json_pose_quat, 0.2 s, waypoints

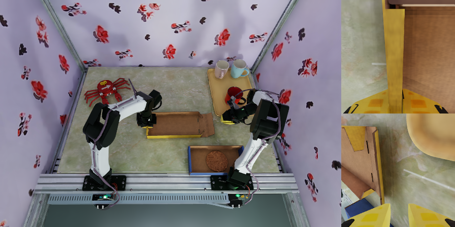R 311 -300 57, -3 68 -73, 5 -73 -68, 17. L 293 114 29, -2 3 -100, 3 -100 -3, 8. Camera -174 2 949, 51 -1 -86, -1 -100 1
{"right": {"position": [0.311, -0.300, 0.057], "rotation": [0.366, -0.930, -0.027, 0.005], "gripper": 0.017}, "left": {"position": [0.293, 0.114, 0.029], "rotation": [0.016, -1.000, -0.013, 0.008], "gripper": 0.008}}

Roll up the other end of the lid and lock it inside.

{"right": {"position": [0.308, -0.297, 0.050], "rotation": [0.383, -0.924, -0.011, 0.007], "gripper": 0.018}, "left": {"position": [0.294, 0.113, 0.024], "rotation": [0.028, -0.999, -0.018, 0.004], "gripper": 0.000}}
